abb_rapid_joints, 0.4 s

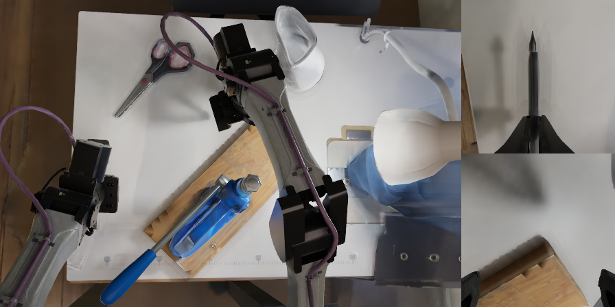R joints 15 135 115 -75 13 0, 434 -149 67, 0 -23 -97, 27 -94 22, 89. L joints -16 92 46 -32 -1 -12, 286 156 31, 21 -3 -98, -5 -100 2, 6. Camera 212 26 1004, 14 -14 -98, -2 -99 14
T_ROB_R: MoveAbsJ [15.2,134.5,115.5,-74.7,12.7,0.3], vmax, fine, tool0;
T_ROB_R: g_MoveTo 88.5;
T_ROB_L: MoveAbsJ [-15.6,92.3,46.3,-31.8,-1.3,-12.4], vmax, fine, tool0;
T_ROB_L: g_MoveTo 5.9;

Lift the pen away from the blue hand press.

T_ROB_R: g_MoveTo 89.6;
T_ROB_L: MoveAbsJ [-15.5,94.9,44.2,-29.2,-2.6,-13.8], vmax, fine, tool0;
T_ROB_L: g_MoveTo 0.0;
